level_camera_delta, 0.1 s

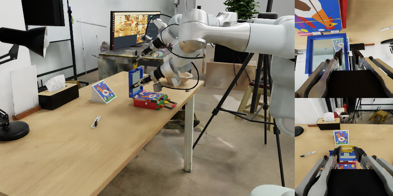R -61 258 1300, -71 64 30, 40 0 92, 41. L -71 373 1231, -79 50 34, -39 0 -92, 28. Camera 484, 0 33 94, 100 0 0

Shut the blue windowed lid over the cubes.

R500500500500500500493 L510491481500498497516
